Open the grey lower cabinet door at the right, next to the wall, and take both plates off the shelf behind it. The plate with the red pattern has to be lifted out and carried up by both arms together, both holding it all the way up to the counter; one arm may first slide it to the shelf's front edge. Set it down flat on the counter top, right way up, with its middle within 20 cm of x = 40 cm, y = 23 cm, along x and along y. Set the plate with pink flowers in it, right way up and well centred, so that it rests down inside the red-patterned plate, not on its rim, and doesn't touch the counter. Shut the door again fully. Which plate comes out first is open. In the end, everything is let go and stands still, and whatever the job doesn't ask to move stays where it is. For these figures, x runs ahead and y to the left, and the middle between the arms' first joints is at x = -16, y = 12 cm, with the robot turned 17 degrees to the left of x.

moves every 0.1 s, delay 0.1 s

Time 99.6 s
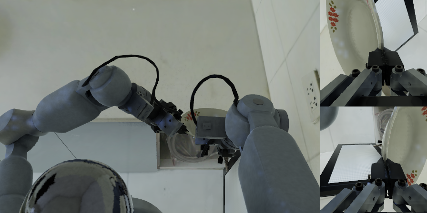C563 R535702323499597524508476597004e536586226 L516709334568573489440546434004e391705332

R487497520507495501498 L487493521506496500498e475473500
R483500528508494501498e532503516 L483496529508495501498
R481501532509494502498e537504522 L480496533509494502498
R487500521506496501498 L488496521506496501498e483481497
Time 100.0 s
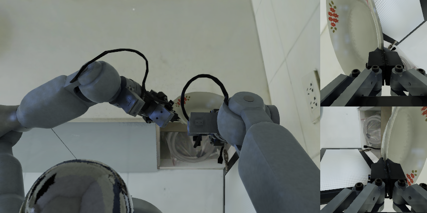C563 R530701333496594535502465594004e546587229 L510706344568574501444552436004e383697332

R488503520506495501498 L489499521506496500498e481481496
R485506528508494501498e516500525 L484501528509494501498
R482508531509493502498e518500530 L481502530510494502498
R488505519505495501498 L488501519506496501498
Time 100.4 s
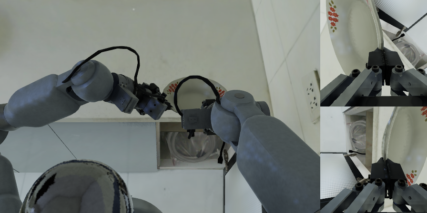C563 R526702344493589545496455589003e552587237 L505707354566574514448559438004e376692330

R488508518506495501498 L488503518506496500498
R484510526510494502498 L484505525509494500498
R481514528510494502498 L481508526510494501498e483498489
R489510515505496501498 L489505515506497501498e490497494
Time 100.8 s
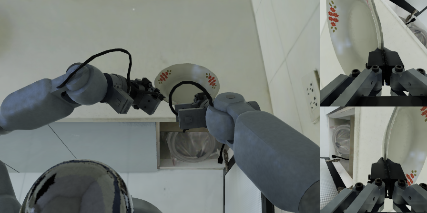C563 R521706355488583555490444582003e556587247 L499709363564571528452566442004e370691327

R489512514505496501498 L489508514506497501498
R485515523510494501498 L485510521510495501498
R482520524510494502498 L482515521510494501498
R484524520509494502498 L484519518509495501498
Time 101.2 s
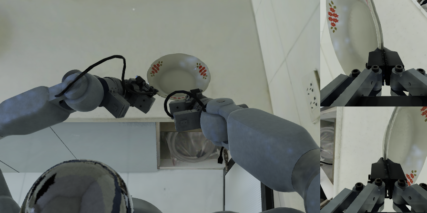C563 R516711364483576563485435574003e558588261 L494713371561568541454572448004e365692323

R485527519508495501498 L486522517509495501498
R486527516507496501498 L487523514508496501498e493518487
R490518510504497501498 L491514509505497501498e497516491
R493515506503498501498 L495512506503498500498
